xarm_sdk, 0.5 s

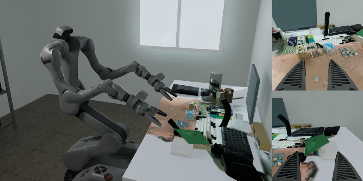R 517 -226 142, 90 0 -44, 0 -100 -1, 119. L 485 239 107, 84 -16 -52, -19 -98 -2, 79. Base. Camera 816 -1522 809, -32 88 -34, 94 34 0
right.set_servo_cartesian([517.1, -226.4, 142.5, -178.4, -64.2, -1.5])
right.set_gripper_position(843)
left.set_servo_cartesian([485.0, 238.7, 106.8, -178.2, -58.4, -12.8])
left.set_gripper_position(557)
base.move(0.0, 0.0, 0.0)

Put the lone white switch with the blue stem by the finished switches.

right.set_servo_cartesian([517.1, -226.4, 142.3, -178.3, -64.2, -1.5])
right.set_gripper_position(842)
left.set_servo_cartesian([461.6, 255.2, 77.9, -179.0, -53.7, -19.2])
left.set_gripper_position(270)
base.move(0.0, 0.1, 0.0)
